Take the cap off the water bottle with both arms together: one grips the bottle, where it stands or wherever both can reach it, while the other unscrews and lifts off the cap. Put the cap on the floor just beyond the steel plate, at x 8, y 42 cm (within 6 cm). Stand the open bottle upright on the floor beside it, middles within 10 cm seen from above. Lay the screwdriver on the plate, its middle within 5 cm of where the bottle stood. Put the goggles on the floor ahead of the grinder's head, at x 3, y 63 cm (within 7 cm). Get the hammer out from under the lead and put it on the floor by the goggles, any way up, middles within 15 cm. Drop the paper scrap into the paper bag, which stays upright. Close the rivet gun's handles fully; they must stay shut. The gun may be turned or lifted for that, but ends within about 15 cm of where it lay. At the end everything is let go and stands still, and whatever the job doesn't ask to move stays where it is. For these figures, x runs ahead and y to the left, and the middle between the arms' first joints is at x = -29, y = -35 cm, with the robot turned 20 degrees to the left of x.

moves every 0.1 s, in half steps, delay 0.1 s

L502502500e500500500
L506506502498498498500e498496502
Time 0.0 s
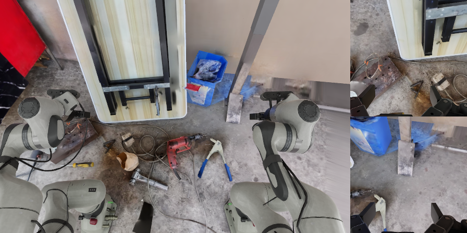C559 R599713377501588548600499500088e582668228 L381714383500588547600503495088e394666233

L516510503496494496500e496492506
L526516505496492494500e492488510
L532520507494490494500e491486514
L536526506494488494500e489484517
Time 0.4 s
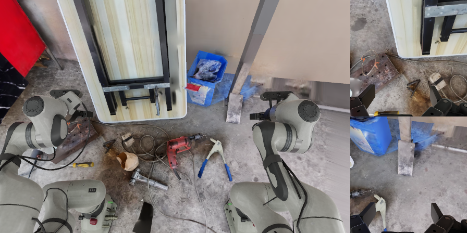C559 R599713377501588548600499500088e582668228 L384716384500589545600500500088e393664235

L544532506492488492500e489478523
L550536504490484492500e487478525
L554540502490482490500e487476527
L560544499488480493500e487474531
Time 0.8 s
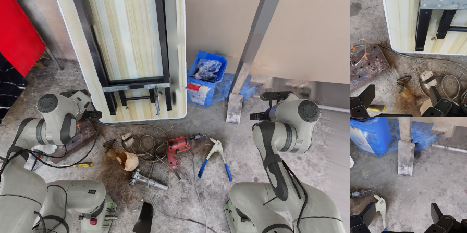C559 R599713377501588548600499500088e582668228 L393723384501592539599495510088e390660239

L564546497488480493500e487474533
L566550493488478495500e490472537
L570552489488476495500e490474537
L571556481486474495500e492474538
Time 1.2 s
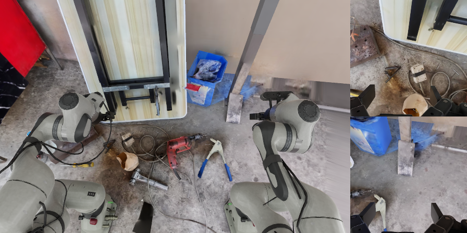C559 R599713377501588548600499500088e582668228 L406733382500595530596491527088e388655246

L571558477486474495500e494474540
L571558473486474497500e496474542
L569560467488472499500e498476542
L568560459488472501500e500478542
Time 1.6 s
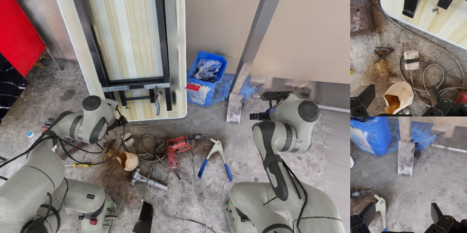C559 R599713377501588548600499500088e582668228 L420745377498598519588493546088e387650254

L566560455488472503500e502480542
L564560451488472505500e504480544
L558560447490472504500e508480544
L553556443492472506500e508484540
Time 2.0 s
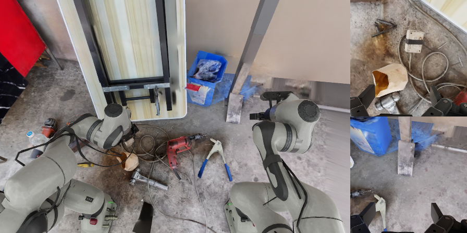C559 R599713377501588548600499500088e582668228 L433758367493599509577499564088e387646262

L547554440492474506500e510486538
L545554438492476508500e512486540
L539552438494476508500e516488539
L533548438496476508500e516490533
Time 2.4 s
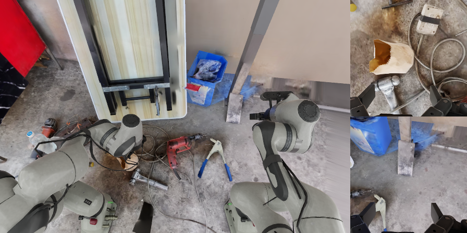C559 R599713377501588548600499500088e582668228 L442769354486599502563508577088e389643270

L529544437496478508500e515492529
L523540439496480508500e515494529
L519538443496482510500e517494527
L516532447498482508500e517496523
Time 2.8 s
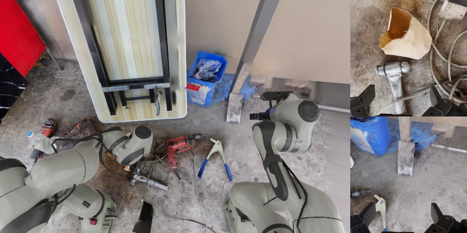C559 R599713377501588548600499500088e582668228 L447778341480598496550514586088e392641276

L512528453500484508500e515496519
L510524459500488506500e511498516
L506522464500490506500e513498515
L505518472500492504500e511498514
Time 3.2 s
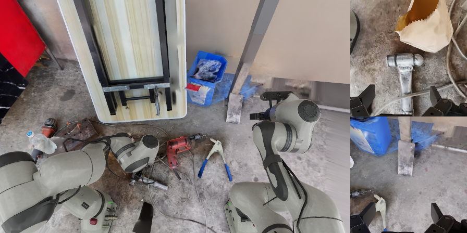C559 R599713377501588548600499500088e582668228 L449783332475597493539517590088e395641280

L505512480500494504500e506500508
L503506488e504500504
L502502496e502500504
hold
